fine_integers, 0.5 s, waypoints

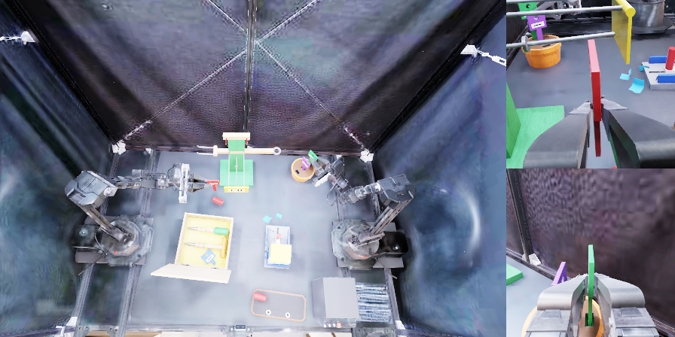R 343 -296 125, 81 58 -9, 58 -82 0, 4. L 198 142 160, 3 -100 -8, -100 -3 0, 4. Camera -228 18 1229, 42 -4 -91, 1 -100 5
34289,-29550,12469,-19635,-6268,-17911,426,19808,14195,16028,12932,-12535,11836,414

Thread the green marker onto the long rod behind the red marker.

34053,-29432,18896,-19590,-6340,-17918,0,19806,14198,16042,12925,-12543,11848,0
